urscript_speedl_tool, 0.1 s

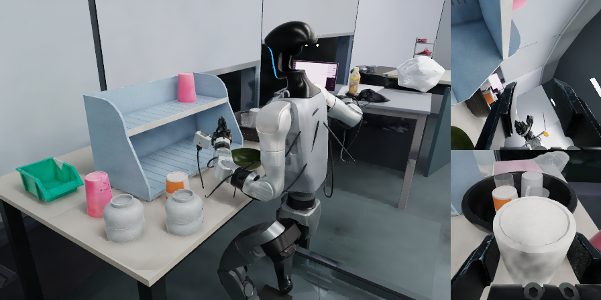R 351 394 1411, -79 32 52, 55 1 83, 63. L -16 345 1098, -5 -45 89, 24 -87 -43, 36. Camera 528, 0 37 93, 100 0 0

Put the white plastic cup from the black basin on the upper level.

speedl(in_tool([-0.004, -0.002, -0.001, 0.00, 0.00, 0.00]), a=5) # right
rq_move(109) # right
speedl(in_tool([0.000, 0.000, 0.000, 0.00, 0.00, 0.00]), a=5) # left
rq_move(145) # left
